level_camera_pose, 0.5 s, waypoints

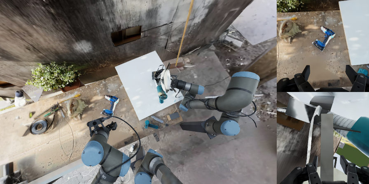R 224 868 369, -93 13 33, -24 44 -86, 58. L -215 717 -8, -14 93 34, 94 2 33, 88. Camera 1093, -1 96 29, 100 1 0
R556717342407513533476544414058 L446679248486593534594502533088

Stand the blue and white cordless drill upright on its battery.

L444684254487594531596503529088
